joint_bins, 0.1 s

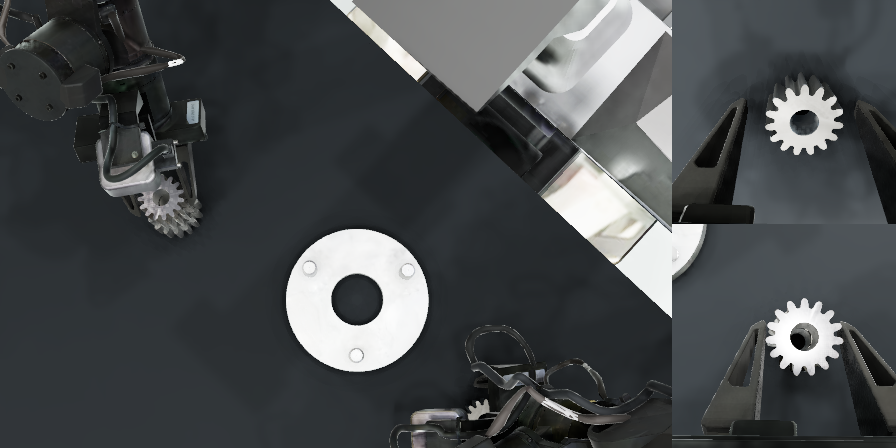R joints 27 86 -43 -16 11 -30, 341 -129 75, 41 58 -71, 81 -58 -1, 42. L joints -23 86 -43 7 3 26, 281 222 20, 19 -18 -96, -70 -71 0, 62. Camera 336 82 855, -11 -11 -99, -69 72 0

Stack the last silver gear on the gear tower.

128 128 128 127 128 128 170 128 128 128 128 128 128 62
